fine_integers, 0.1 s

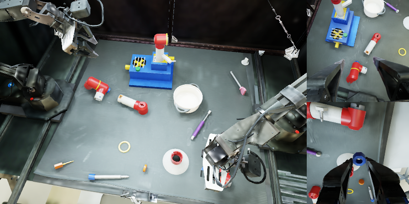R -226 -182 106, 1 0 -100, -100 6 -1, 25. L 84 230 265, 20 -59 -78, -95 -32 0, 59. Camera -426 -59 777, 53 9 -84, 15 -99 -2
-22572,-18199,10575,-21465,22884,-142,2493,8434,23043,26476,21477,-15501,7544,5852

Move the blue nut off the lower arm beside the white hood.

-21609,-11288,10459,-21637,22719,-6,0,8435,23051,26476,21468,-15518,7549,5902
